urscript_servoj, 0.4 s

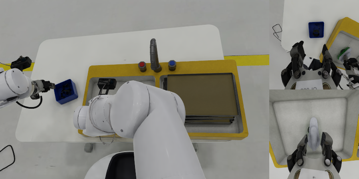R joints -15 -102 -52 -62 90 44 -25, 448 11 65, 51 -9 -86, -8 -99 6, 48. L joints 21 -38 6 -95 -26 57 -19, 483 294 183, 39 14 -91, 35 -94 1, 59. Camera 145 -211 867, 42 17 -89, 4 -98 -17
servoj([-0.2619, -1.7812, -0.9068, -1.0864, 1.5732, 0.7644, -0.4299]) # right
rq_move(147) # right
servoj([0.3727, -0.6696, 0.1105, -1.6535, -0.4503, 0.9979, -0.3394]) # left
rq_move(120) # left

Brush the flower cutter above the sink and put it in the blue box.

servoj([-0.1528, -1.7164, -0.8220, -1.3214, 1.6873, 0.8268, -0.5945]) # right
rq_move(146) # right
